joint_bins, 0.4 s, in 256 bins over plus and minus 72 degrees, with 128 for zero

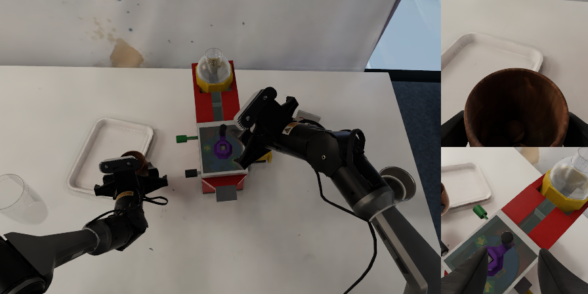R joints 19 85 -75 28 36 -48, 372 -65 294, 58 55 -60, 76 -62 18, 39. L joints -39 97 -36 -74 -40 37, 365 195 96, 82 17 -54, 19 -98 -2, 74. Camera -5 -18 854, 50 0 -86, 2 -100 1

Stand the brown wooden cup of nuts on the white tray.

128 128 128 128 128 128 103 155 134 115 143 141 126 161
